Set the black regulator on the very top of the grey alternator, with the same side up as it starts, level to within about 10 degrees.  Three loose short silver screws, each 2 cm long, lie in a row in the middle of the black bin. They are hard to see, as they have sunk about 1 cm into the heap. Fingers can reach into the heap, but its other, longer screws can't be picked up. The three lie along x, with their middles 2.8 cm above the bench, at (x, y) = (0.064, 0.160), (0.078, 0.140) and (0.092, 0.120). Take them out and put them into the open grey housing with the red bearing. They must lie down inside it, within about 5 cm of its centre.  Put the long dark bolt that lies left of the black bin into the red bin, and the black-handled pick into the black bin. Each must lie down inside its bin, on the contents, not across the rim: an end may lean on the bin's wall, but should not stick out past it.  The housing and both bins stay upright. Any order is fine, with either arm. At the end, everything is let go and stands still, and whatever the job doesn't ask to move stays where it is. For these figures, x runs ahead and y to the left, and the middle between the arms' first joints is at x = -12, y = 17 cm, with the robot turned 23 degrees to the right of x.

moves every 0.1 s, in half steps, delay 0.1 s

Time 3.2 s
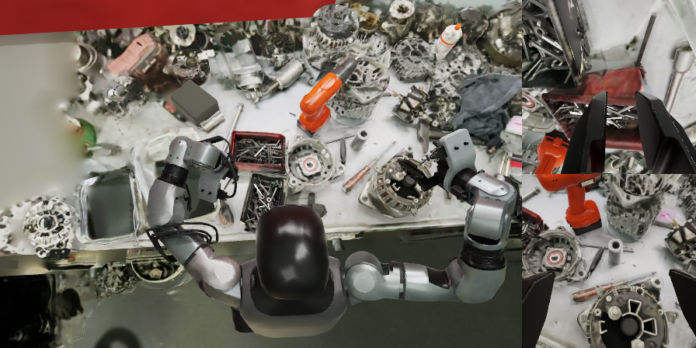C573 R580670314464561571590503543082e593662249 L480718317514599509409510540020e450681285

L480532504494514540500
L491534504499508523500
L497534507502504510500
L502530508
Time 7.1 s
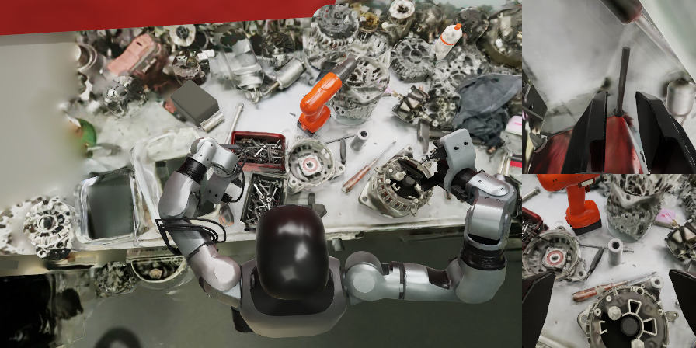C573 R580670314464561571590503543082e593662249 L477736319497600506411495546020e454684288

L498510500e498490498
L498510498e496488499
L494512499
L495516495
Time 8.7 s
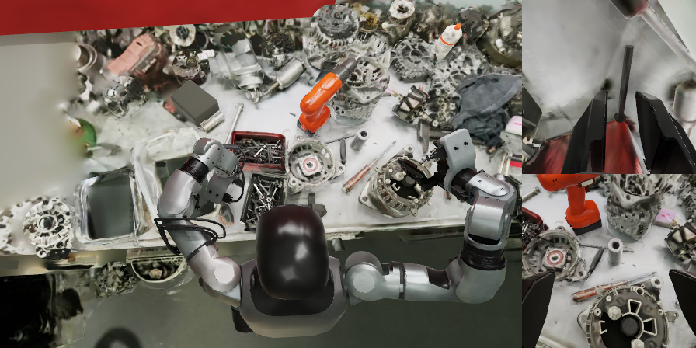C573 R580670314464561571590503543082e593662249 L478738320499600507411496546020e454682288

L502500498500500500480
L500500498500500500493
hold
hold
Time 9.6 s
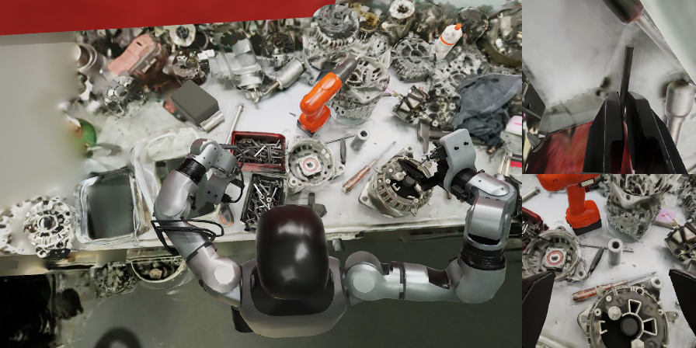C573 R580670314464561571590503543082e593662249 L477733318498600509410495543005e452677287

L512430469495484495496
L514430470495480495496
L521438485495470495496
L526446499494460493496
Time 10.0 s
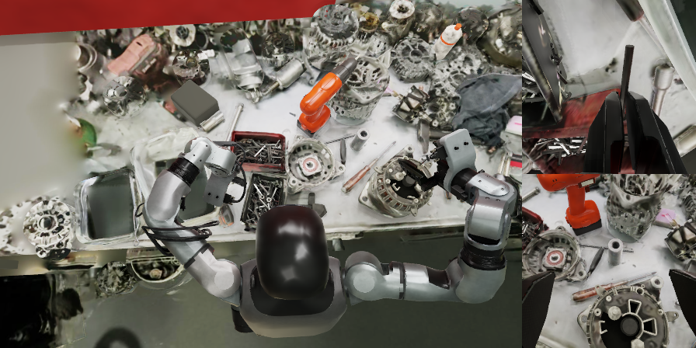C573 R580670314464561571590503543082e593662249 L479719315499600509405496532005e452668284

L534460524494448491496
L540470543496440491496
L542478563498432490496
L543480571500428490496
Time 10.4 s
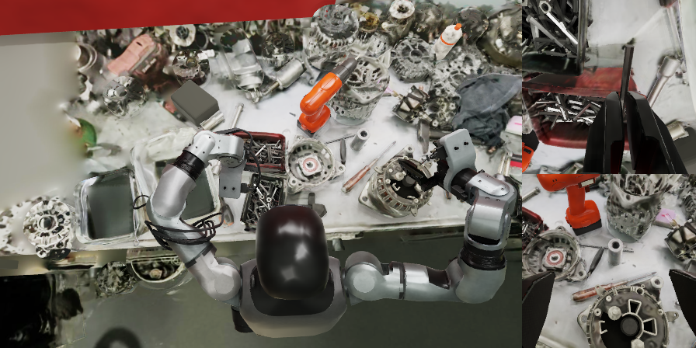C573 R580670314464561571590503543082e593662249 L486713321501600507400501501005e457664286

L540486573500430488496
L537488572502432489496
L529508559502442491496
L523526550501452494496
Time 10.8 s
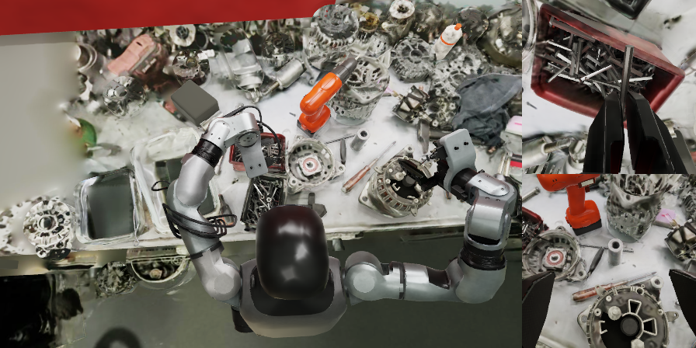C573 R580670314464561571590503543082e593662249 L494713332503600508407505464004e465666292

L511554532501468496496
L505570523503480495496
L495568513504490499496
L498560509
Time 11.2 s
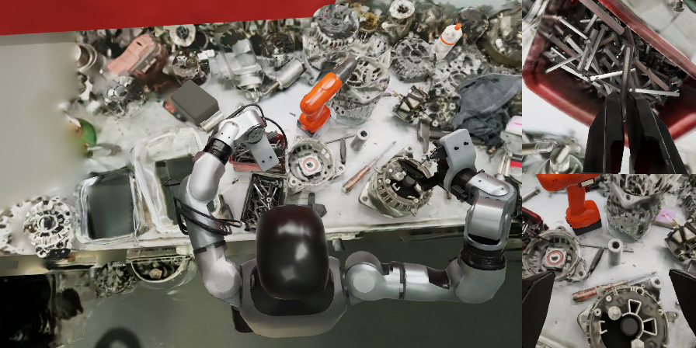C573 R580670314464561571590503543082e593662249 L495724336505600507414508450004e469671294

L499544506
L499536504
L497520505
L499508504
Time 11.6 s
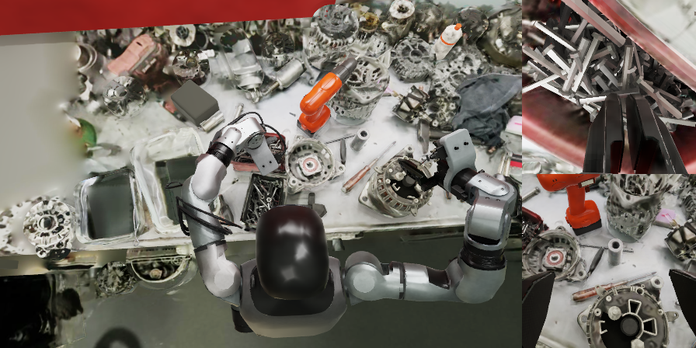C573 R580670314464561571590503543082e593662249 L495731336505600507414508450004e469674295

L499500504
L499500504
L497500505
L497500505
L496500503
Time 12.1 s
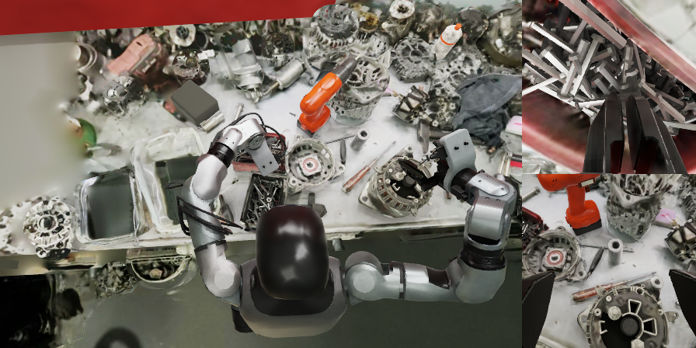C573 R580670314464561571590503543082e593662249 L495732336505600508414508450004e469675295

hold
hold
hold
L500498500500500500514
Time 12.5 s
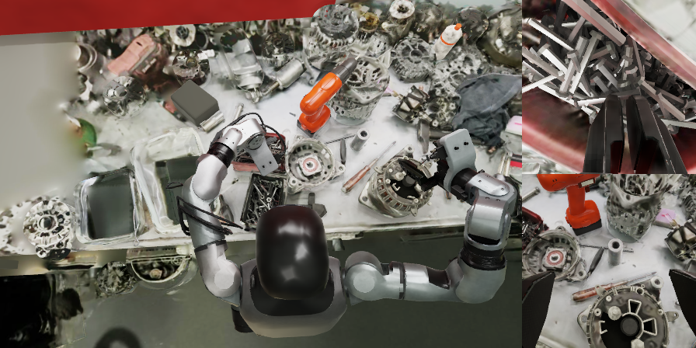C573 R580670314464561571590503543082e593662249 L495732336504600508413508450004e469675295

L500498500500500500512
L500498500500500500508
hold
hold
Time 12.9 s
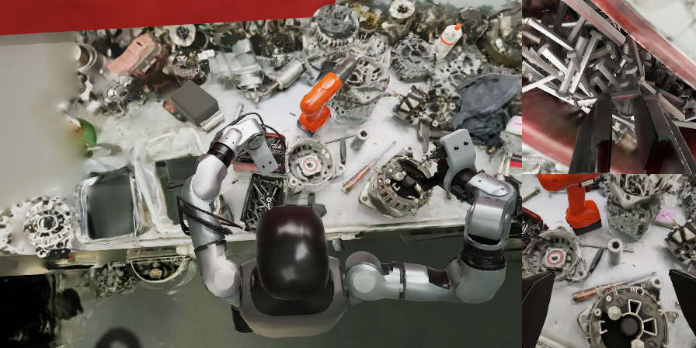C573 R580670314464561571590503543082e593662249 L495732336504600508413508450015e469674295

hold
L500482500
L500464500
L504434497
L509416492
L515422474495506495500
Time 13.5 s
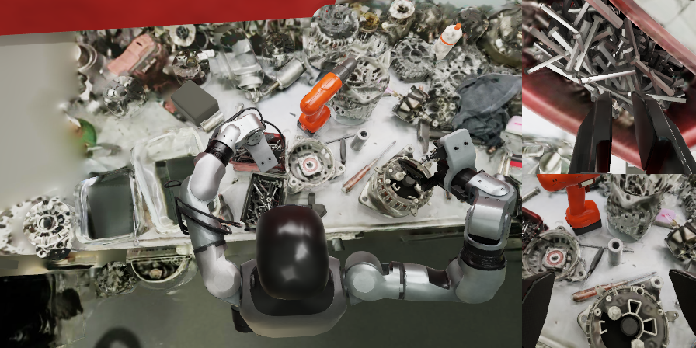C573 R580670314464561571590503543082e593662249 L494722337502599510414507450015e468670293

L519436455493510495500
L525460432489512494500
L528476417489514494500
L533494401486516493500
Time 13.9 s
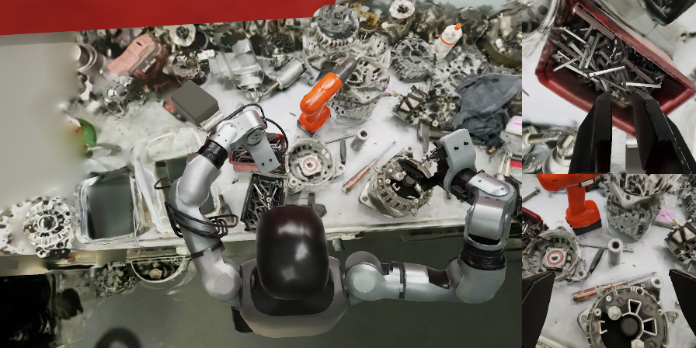C573 R580670314464561571590503543082e593662249 L496712328505600506411507455015e464664290

L535500393484518493500
L536512390484518493500
L535518393486518493500
L529540414489514494500
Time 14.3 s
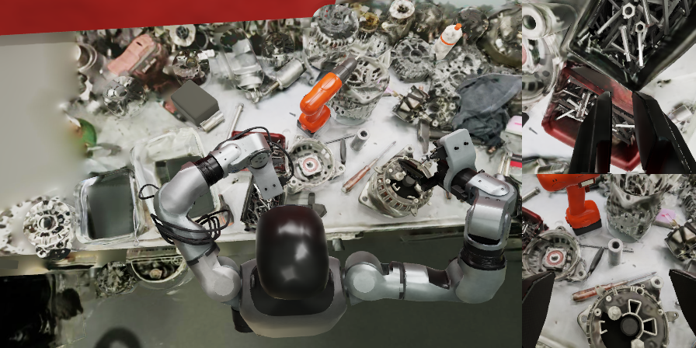C573 R580670314464561571590503543082e593662249 L501713310508600498407506463015e459661286

L525556434491510496500
L518572459493506497500
L512580479
L509568492
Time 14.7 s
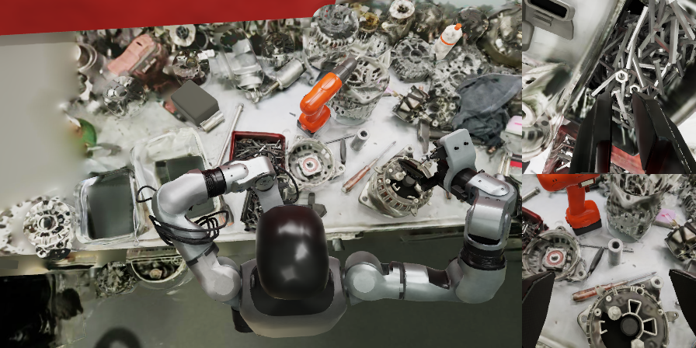C573 R580670314464561571590503543082e593662249 L504724301510599492406507467015e458663287

L505552497
L504538497
L503534495
L501520496
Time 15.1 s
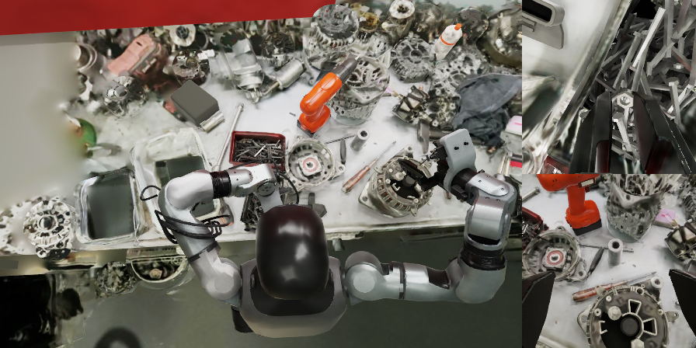C573 R580670314464561571590503543082e593662249 L505732301510599493406508466015e459666289

L501510496
L502506498500502500485
L501506496500502500485
L501504496
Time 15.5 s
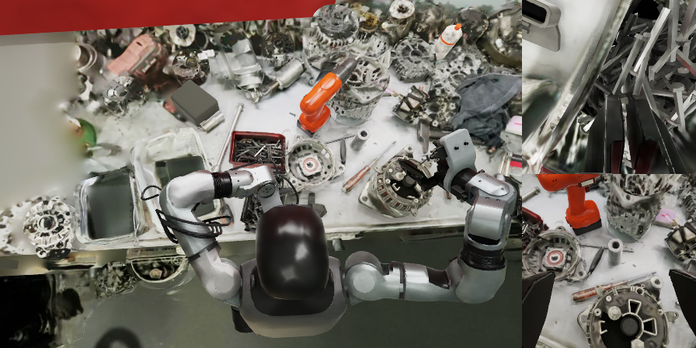C573 R580670314464561571590503543082e593662249 L505732301510599494406508467003e460667290

L501504496
L501504496
L501504496
L499492496
L500478498
L498456498
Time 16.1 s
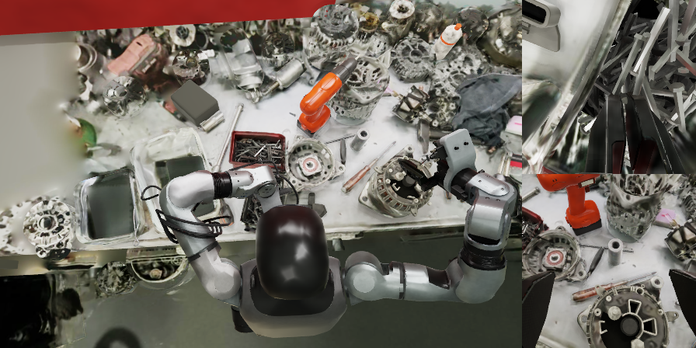C573 R580670314464561571590503543082e593662249 L505732301510599494406507467003e459666289

L498436500
L498432500
L500434498e487486486
L502450500e492492491
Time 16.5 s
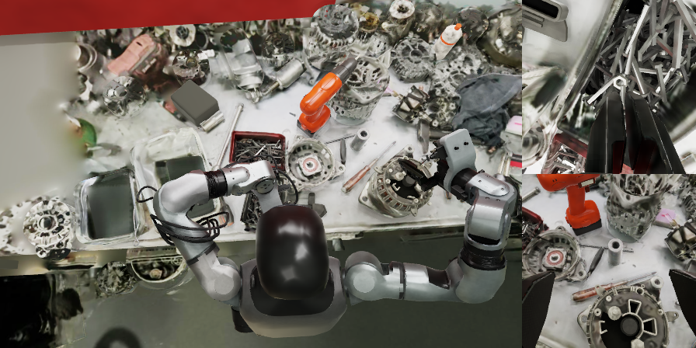C573 R580670314464561571590503543082e593662249 L503721302509599494406507468003e458663287

L502462502
L502478502
L502486502
L504492501
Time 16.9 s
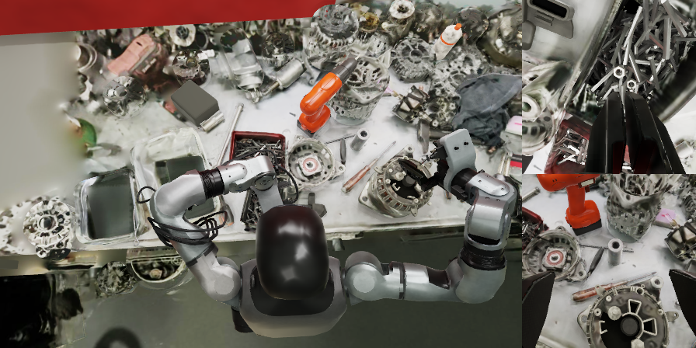C573 R580670314464561571590503543082e593662249 L503718302509599494406507468003e457662286

L504492501
L502492502
L504492501
L502494502
hold
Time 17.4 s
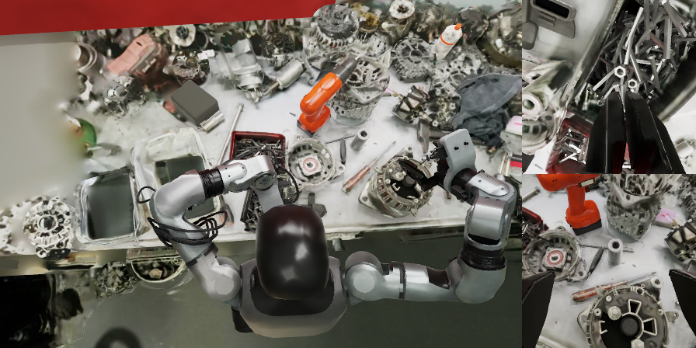C573 R580670314464561571590503543082e593662249 L504717302510599494406507467003e457662286

hold
hold
hold
L505486515500498500498
L512474528502496500498
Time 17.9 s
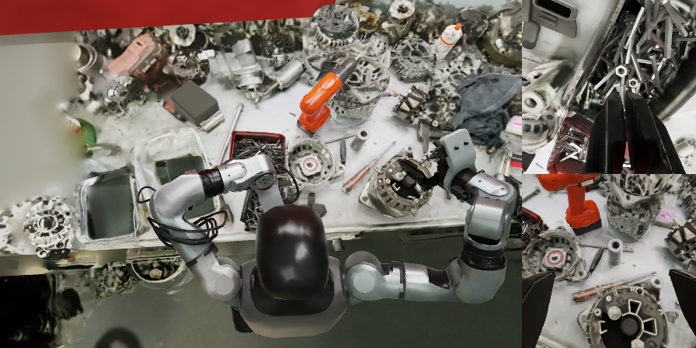C573 R580670314464561571590503543082e593662249 L504716302510599494406507467003e458662286

L527470562507488496498
L539474588513480493498
L559490606518474490498
L572504612520470490498
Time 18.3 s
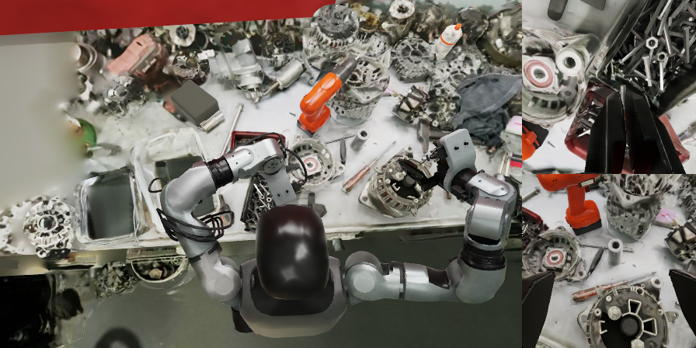C573 R580670314464561571590503543082e593662249 L511712315513599500409512460003e466663290

L590524598521474492498
L600534585519474492498
L587548566515480495498
L567556557511482496498
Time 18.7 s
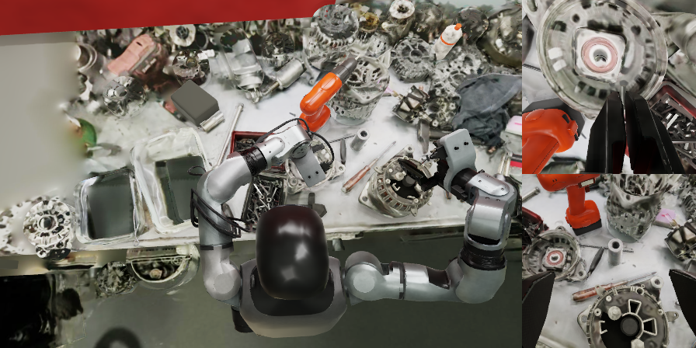C573 R580670314464561571590503543082e593662249 L530719327517598509415520452003e482669295

L532556544510488498498
L509554533508494500498
L497542525507496503498
L499538516
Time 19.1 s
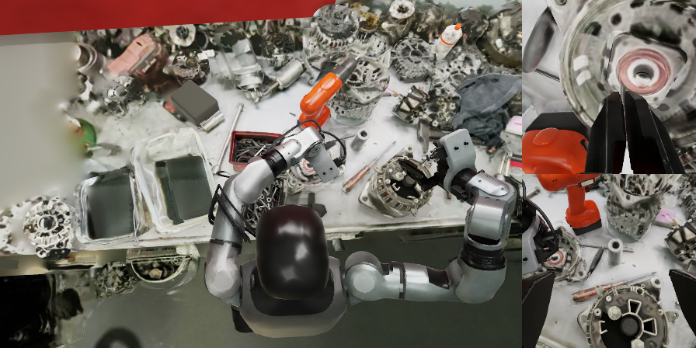C573 R580670314464561571590503543082e593662249 L536729332519597512418523448003e492677295

L495520513
L492510510
L493504506
L493504506
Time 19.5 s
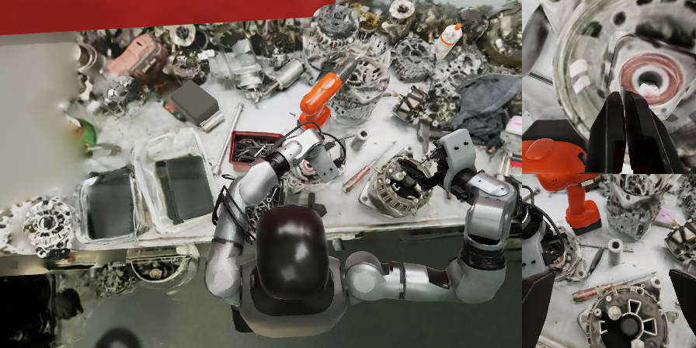C573 R580670314464561571590503543082e593662249 L536731333519597513418523447003e493679294

L493504506
L493504506
L495502503
hold
hold
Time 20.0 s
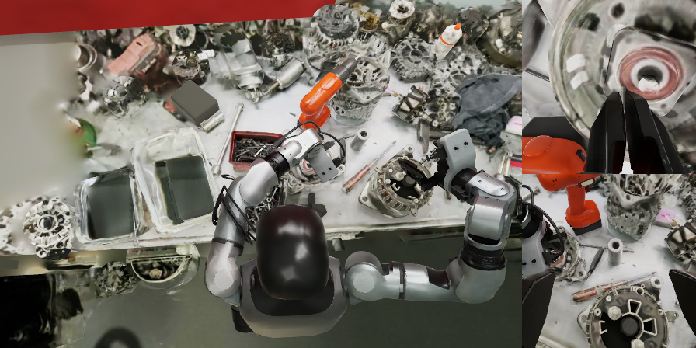C573 R580670314464561571590503543082e593662249 L535732333518597514418523448003e493679294

hold
hold
L500500500500500500514
L500500500500500500510
L500500500500500500505
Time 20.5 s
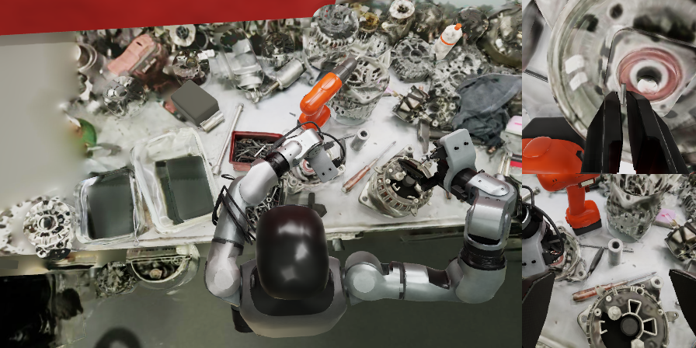C573 R580670314464561571590503543082e593662249 L535732333518597514418523448013e493679294

hold
hold
hold
L497482496
L495464495
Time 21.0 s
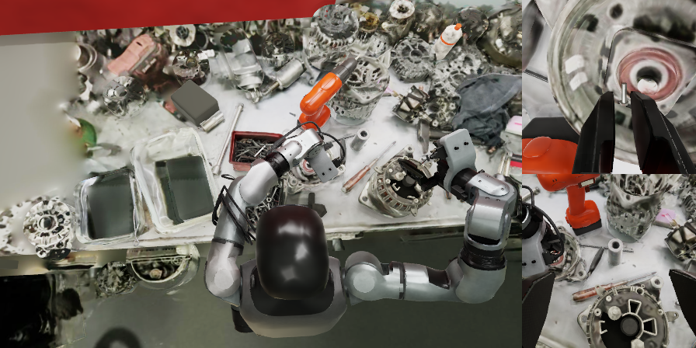C573 R580670314464561571590503543082e593662249 L535731333518597514417522448012e492677295

L481438486498502500507
L472424473496502499507
L442428459492508500500
L425442446488512500500
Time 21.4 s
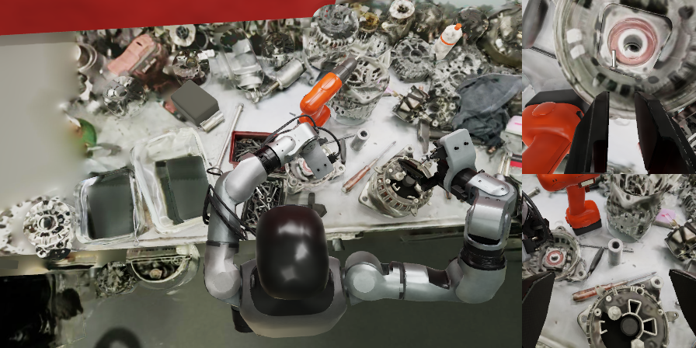C573 R580670314464561571590503543082e593662249 L528719332516597515417522449018e483670294

L415458426484518503500
L422468408482522504500
L432484388483526506500e407484464
L441494375481528506500e416492460
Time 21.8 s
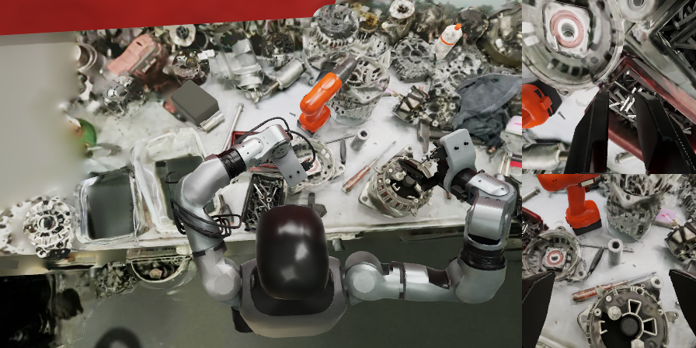C573 R580670314464561571590503543082e593662249 L509712320514599506413515453018e465663290

L456506376483528506500
L460514386485524505500
L477538411489520504500
L488558435490514502500
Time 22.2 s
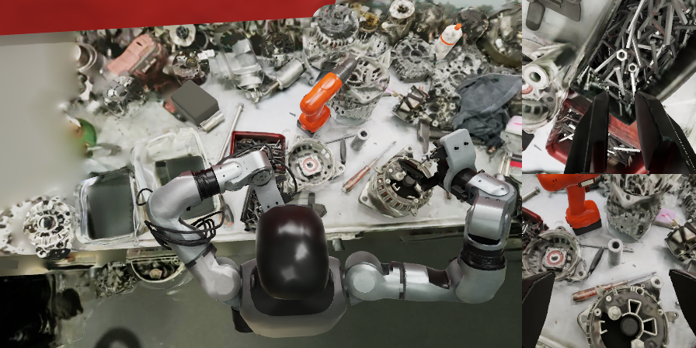C573 R580670314464561571590503543082e593662249 L501714301511599496407509464018e454663285

L500576463494508501500
L505578483
L505562495
L505546497
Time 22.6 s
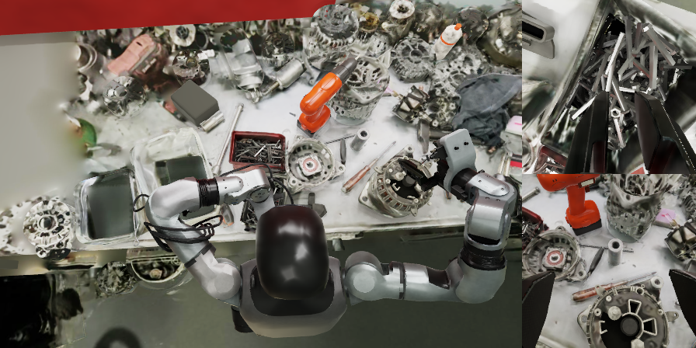C573 R580670314464561571590503543082e593662249 L502727296510599493406507467018e454667285

L504534499
L504532497
L504520497
L502510500
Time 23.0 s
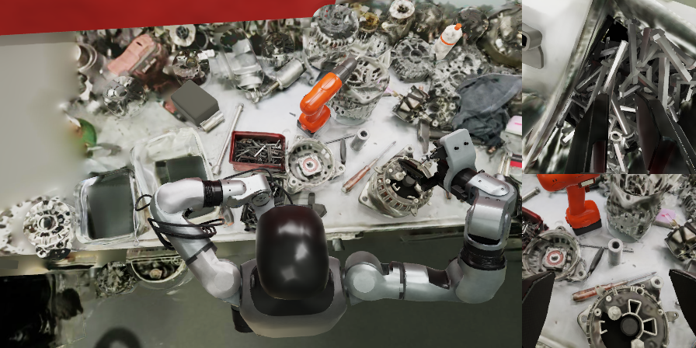C573 R580670314464561571590503543082e593662249 L502732296510599493406507467018e455669287

L502504500500500500481
L502504498500500500481
L503504495498500500493
L504504497
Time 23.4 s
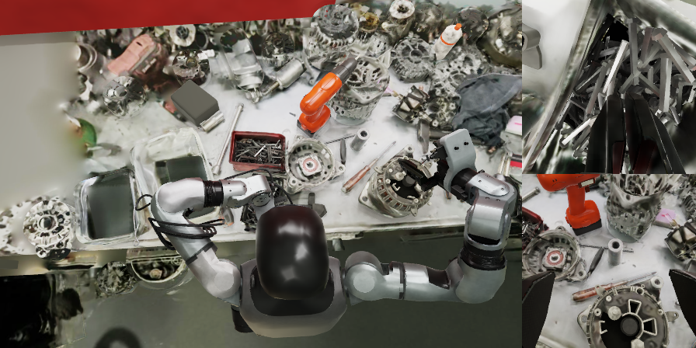C573 R580670314464561571590503543082e593662249 L502732296510599494406507467003e455670287

hold
L501502496
L499490496
L500478498
L498454500e487492488
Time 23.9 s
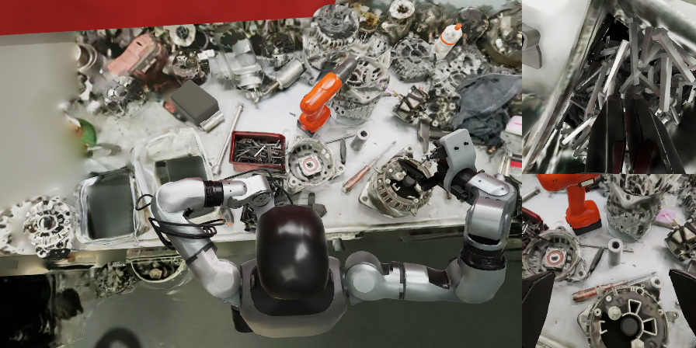C573 R580670314464561571590503543082e593662249 L501731296509599494406507467003e454669287

L500438498e485486485
L500432500
L500434500
L500450500
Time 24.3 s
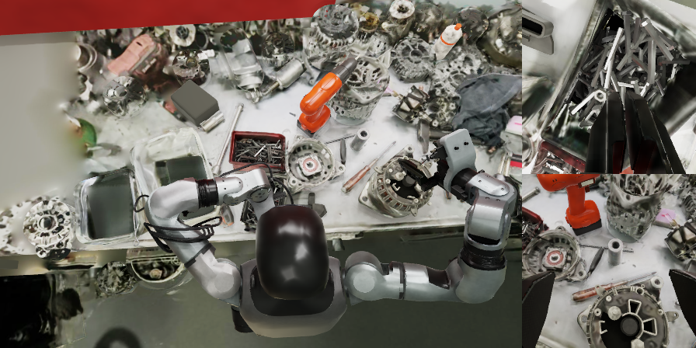C573 R580670314464561571590503543082e593662249 L501721297509599494406507467003e453666284

L502464498
L502482498
L504490497
L502494498
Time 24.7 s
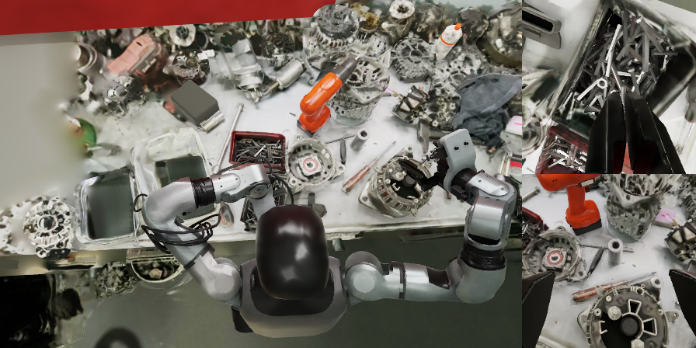C573 R580670314464561571590503543082e593662249 L500717297509599494406507467003e452664283

L504494497
L504496499
L504496499
L502496500
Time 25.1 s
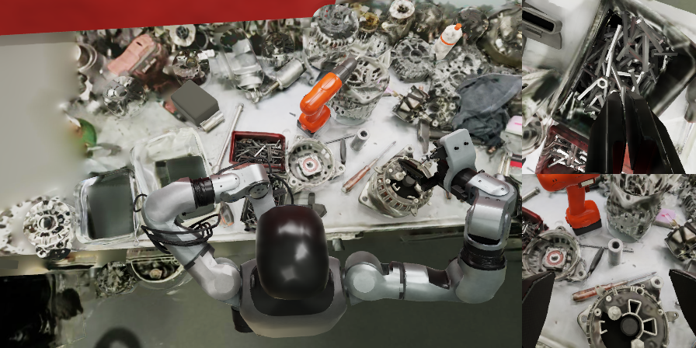C573 R580670314464561571590503543082e593662249 L500717297510599494406507467003e452664283

hold
hold
hold
hold
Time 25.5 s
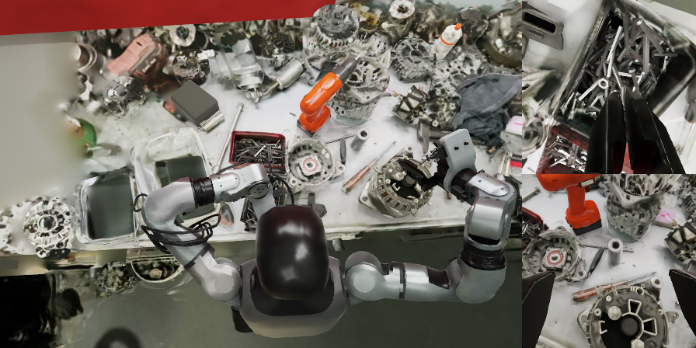C573 R580670314464561571590503543082e593662249 L501717297510599493406507467003e453664284

L507486515
L514474528502498500498
L529472561507490496498
L539476588511484494498
L552486612516478490498
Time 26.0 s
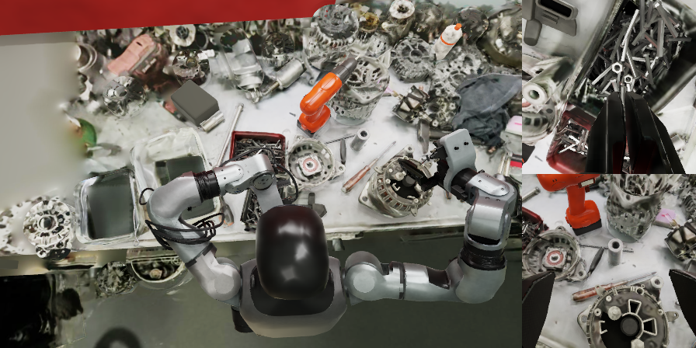C573 R580670314464561571590503543082e593662249 L506713305511599496407509464003e458664287

L557494627520472490498
L568514612521472492498
L575528595521474492498
L570552569517478494498
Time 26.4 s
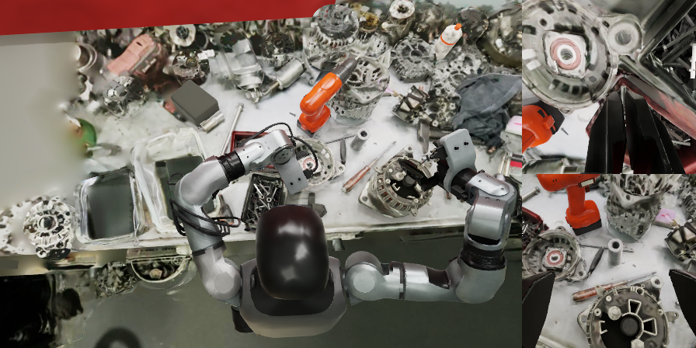C573 R580670314464561571590503543082e593662249 L520715322517598507413518454003e471668293

L559570555514480497498
L533568540510486498498
L512558530508492500498
L499544525506496501498
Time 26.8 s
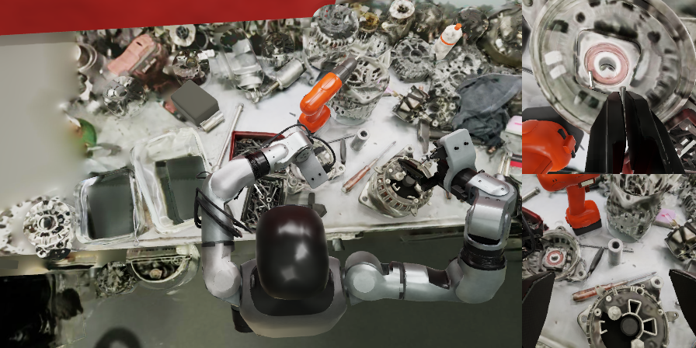C573 R580670314464561571590503543082e593662249 L528727328519597512417522448003e481674296

L501536516
L499520513
L496508509
L495502505
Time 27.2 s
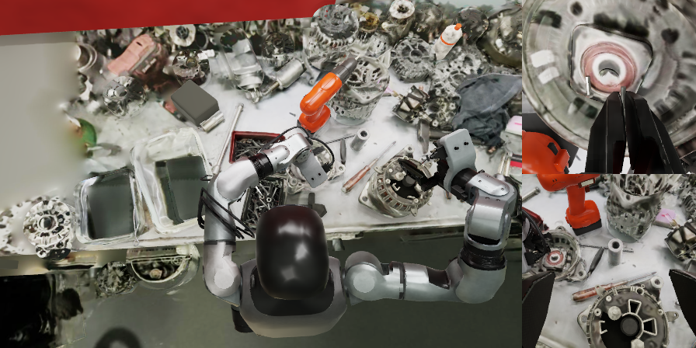C573 R580670314464561571590503543082e593662249 L529731329519597513418523448003e482678296

L496502503
L496502503
L495502505
L496502503
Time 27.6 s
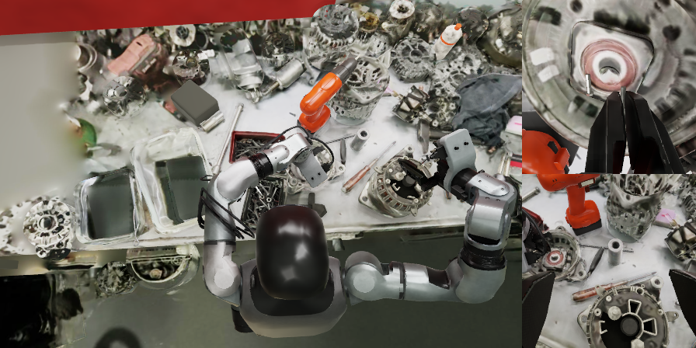C573 R580670314464561571590503543082e593662249 L529732330519597513418523448003e482678296

hold
hold
hold
hold
L500500500500500500514
